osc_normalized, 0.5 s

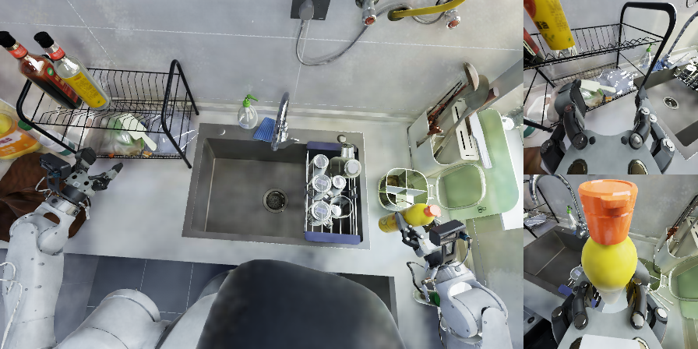R 418 -295 243, 81 55 -21, 57 -82 0, 55. L 332 544 232, 98 -17 -12, -17 -98 0, 87. Camera 185 38 931, 31 9 -95, 28 -96 0

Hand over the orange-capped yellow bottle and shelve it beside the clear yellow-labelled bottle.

[0.013, 0.159, 0.046, 0.002, -0.002, 0.078, 0.75, 0.027, -0.181, 0.022, 0.009, -0.004, -0.109, -0.46]
